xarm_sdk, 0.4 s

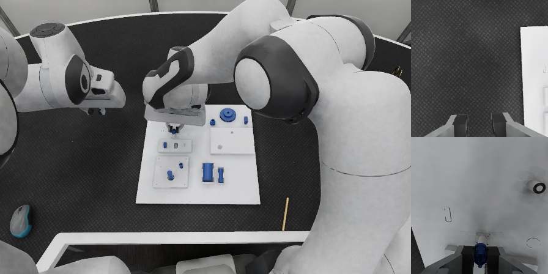R 488 49 41, -33 21 -92, -16 -97 -16, 12. L 502 270 172, 0 0 -100, -15 -99 0, 21. Camera -11 13 809, 51 -8 -86, -14 -99 0
right.set_servo_cartesian([488.1, 48.6, 41.4, -170.1, 20.8, -5.8])
right.set_gripper_position(126)
left.set_servo_cartesian([501.6, 269.9, 171.5, -180.0, 0.1, -8.5])
left.set_gripper_position(227)

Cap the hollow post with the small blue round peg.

right.set_servo_cartesian([487.2, 47.8, 39.3, -170.1, 18.6, -6.2])
right.set_gripper_position(0)
left.set_servo_cartesian([501.5, 269.9, 171.3, -180.0, 0.2, -8.5])
left.set_gripper_position(237)
